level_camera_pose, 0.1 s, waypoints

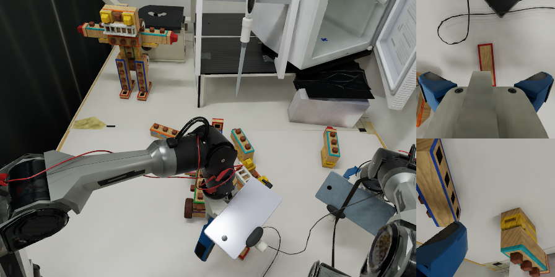R 437 634 410, 33 87 38, -75 0 66, 65. L 79 646 281, 26 96 -10, -67 10 -73, 52. Camera 705, 4 75 66, 100 -5 0
R609658353533587538425500566065 L520662320526596490433510427052

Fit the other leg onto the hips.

R609659352533587537425500566066 L520663320525596486440504420053
